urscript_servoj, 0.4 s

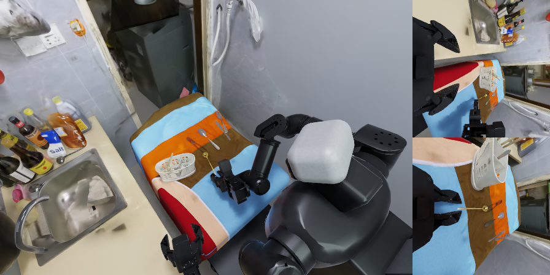R joints -77 0 133 -103 -114 -53 -89, 397 38 31, 69 -14 -71, -21 -98 -1, 21. L joints 57 7 50 -162 28 50 -33, 263 338 179, 77 -21 -60, -27 -96 -1, 92. Camera 84 341 1032, 44 -34 -83, -61 -79 0
servoj([-1.3368, -0.0064, 2.3244, -1.7979, -1.9965, -0.9249, -1.5507]) # right
rq_move(196) # right
servoj([0.9998, 0.1280, 0.8671, -2.8244, 0.4852, 0.8687, -0.5706]) # left
rq_move(0) # left

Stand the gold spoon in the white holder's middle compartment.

servoj([-1.2949, -0.0450, 2.2978, -1.7175, -2.0135, -0.8573, -1.4625]) # right
rq_move(198) # right
